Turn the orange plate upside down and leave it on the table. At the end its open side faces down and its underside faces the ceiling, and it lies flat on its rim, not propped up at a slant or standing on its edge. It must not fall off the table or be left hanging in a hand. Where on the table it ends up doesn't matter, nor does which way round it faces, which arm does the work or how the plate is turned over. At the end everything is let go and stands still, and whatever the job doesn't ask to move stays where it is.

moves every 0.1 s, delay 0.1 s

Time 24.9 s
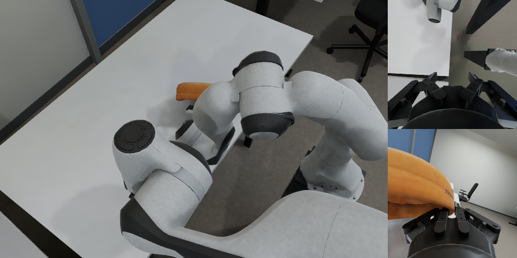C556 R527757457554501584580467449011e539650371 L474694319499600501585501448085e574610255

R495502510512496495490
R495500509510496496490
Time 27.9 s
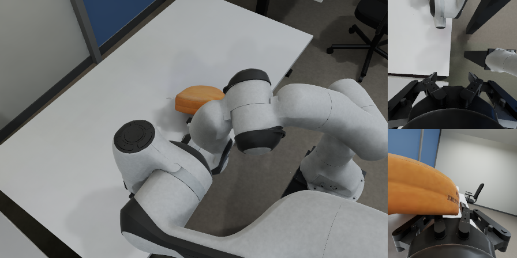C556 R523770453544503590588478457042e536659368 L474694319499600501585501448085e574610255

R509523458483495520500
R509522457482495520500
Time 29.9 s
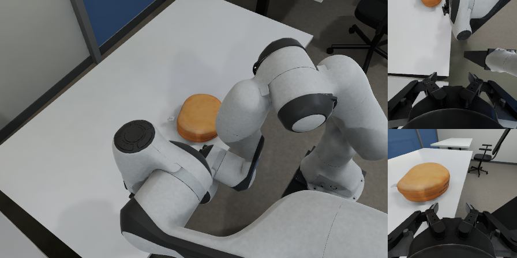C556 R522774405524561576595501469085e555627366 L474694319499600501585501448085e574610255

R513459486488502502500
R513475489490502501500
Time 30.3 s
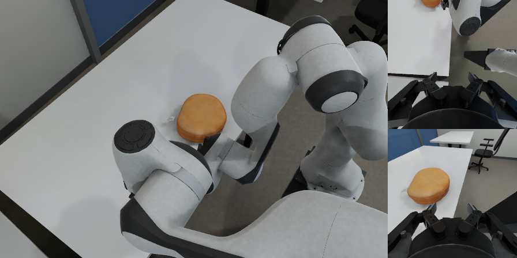C556 R523763403522565573595502469085e565618369 L474694319499600501585501448085e574610255

R511502492494502499500
R510503492494502499500
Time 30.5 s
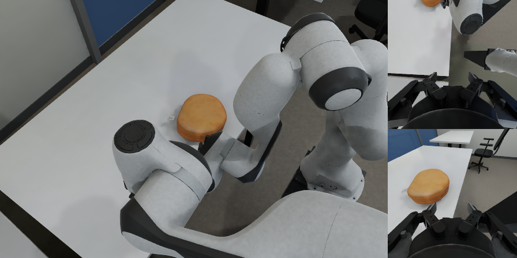C556 R523763403522565572595502469085e565617369 L474694319499600501585501448085e574610255

R509503492494502499500
R507501494495501499500
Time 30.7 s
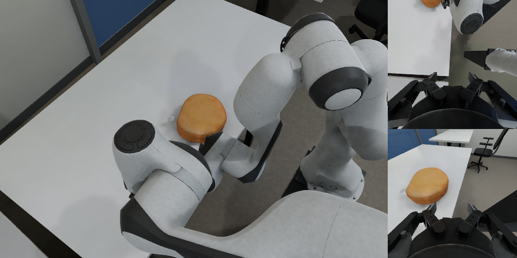C556 R524764402523567571595501468085e565617369 L474694319499600501585501448085e574610255

R504498497497501500500
R502496499
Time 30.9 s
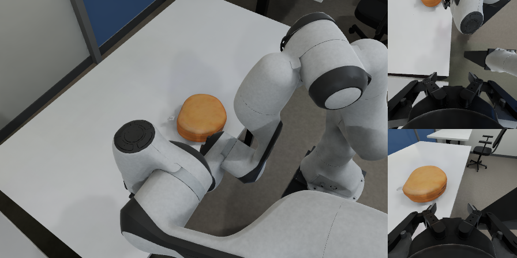C556 R525764401524568569595500468085e566617370 L474694319499600501585501448085e574610255

R501496499
R500498499
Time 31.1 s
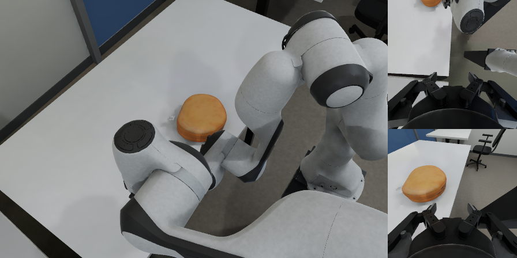C556 R525764401524569569595500467085e567616370 L474694319499600501585501448085e574610255

hold
hold
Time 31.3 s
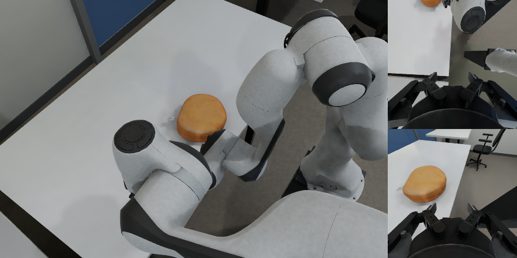C556 R525763401524569568595500467085e567616371 L474694319499600501585501448085e574610255

hold
hold
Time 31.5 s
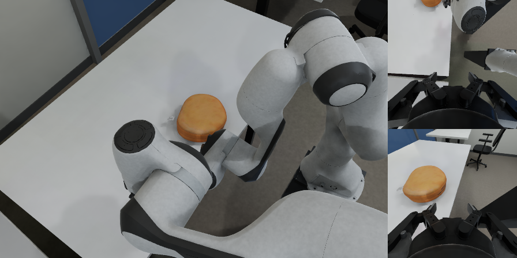C556 R526763401524569568595500467085e567616371 L474694319499600501585501448085e574610255

hold
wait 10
R498500500
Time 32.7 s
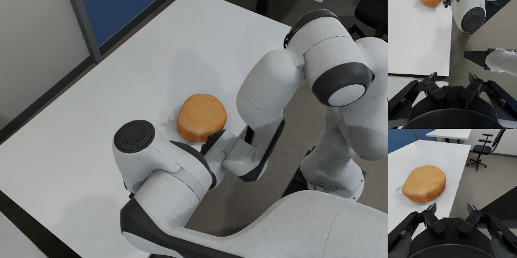C556 R526764401524569569595499468085e567616370 L474694319499600501585501448085e574610255

R498500500
R497500500
R498500500
R498500500
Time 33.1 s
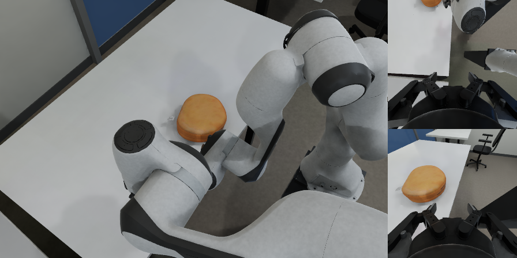C556 R526763401524569569595500468085e567616370 L474694319499600501585501448085e574610255

hold
hold
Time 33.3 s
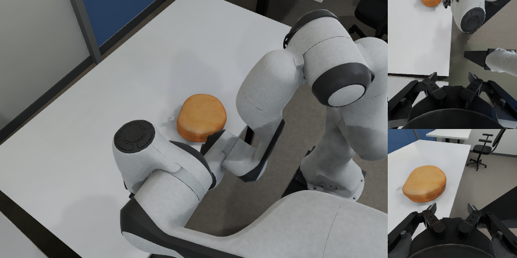C556 R525763401524569568595500468085e567616370 L474694319499600501585501448085e574610255

hold
hold
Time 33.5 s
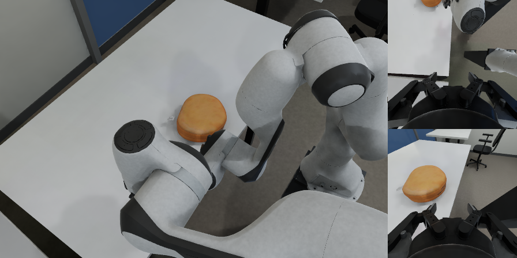C556 R525764401524569569595500468085e567616370 L474694319499600501585501448085e574610255

hold
hold
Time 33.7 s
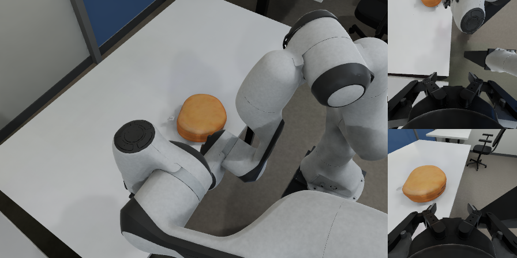C556 R525764401524569569595500468085e567616370 L474694319499600501585501448085e574610255

hold
hold
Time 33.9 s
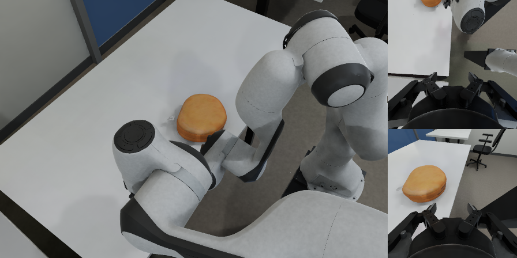C556 R525764401524569569595500467085e567616370 L474694319499600501585501448085e574610255

done
